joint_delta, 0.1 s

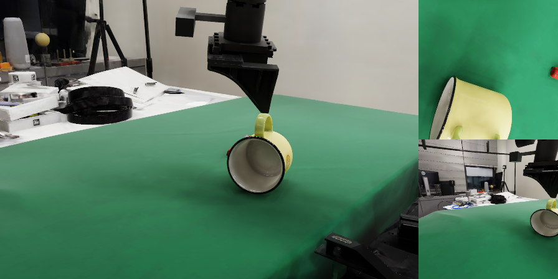R joints 22 117 105 -71 10 -20, 372 102 156, 19 -10 -98, 64 -74 20, 74. Camera 30 624 260, 63 -72 -27, -75 -66 0

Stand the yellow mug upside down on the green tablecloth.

R418484486507368821500
